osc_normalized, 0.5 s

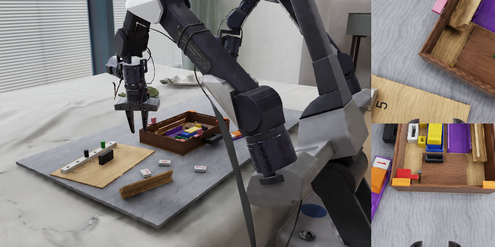R 338 -160 129, 1 26 -97, 100 -2 0, 23. L 407 208 89, 5 -14 -99, -89 -46 2, 29. Camera -256 941 436, 54 -78 -32, -82 -57 0

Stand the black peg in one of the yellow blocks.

[0.000, 0.000, 0.000, 0.000, 0.000, 0.000, 0.54, 0.129, 0.345, -0.003, 0.012, 0.001, 0.272, 0.39]
